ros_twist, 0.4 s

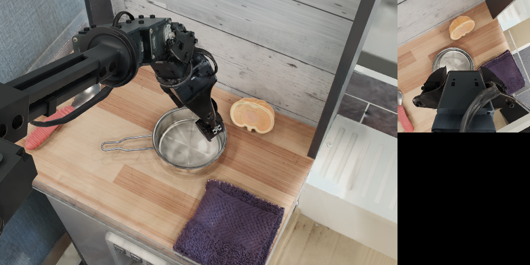R 330 -10 102, 22 -19 -96, -45 -89 7, 56. Camera 22 -176 612, 47 25 -84, 47 -88 0

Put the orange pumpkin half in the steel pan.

twist: {linear: {x: 0.068, y: -0.018, z: -0.027}, angular: {x: -0.01, y: -0.16, z: -0.34}}
gripper: {position: 0.056}
